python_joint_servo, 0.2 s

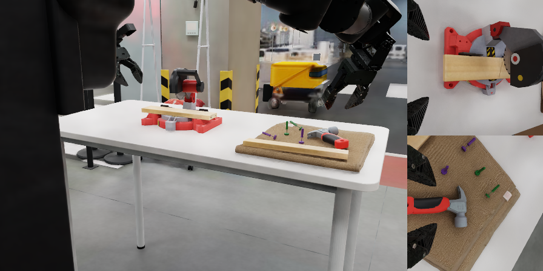R joints -23 -65 18 -78 -19 35 61, 489 -501 117, 38 36 -85, 67 -74 -2, 60. L joints -63 61 -72 -86 26 13 -66, 483 240 130, 1 -57 -82, -100 -2 0, 84. Camera -664 -673 349, 85 46 -27, 47 -88 0
right.servo_j([-0.408, -1.140, 0.313, -1.353, -0.337, 0.607, 1.065])
right.gripper.move(0.060)
left.servo_j([-1.103, 1.059, -1.258, -1.500, 0.447, 0.233, -1.151])
left.gripper.move(0.084)

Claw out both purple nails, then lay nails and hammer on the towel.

right.servo_j([-0.390, -1.166, 0.294, -1.377, -0.349, 0.616, 1.071])
right.gripper.move(0.061)
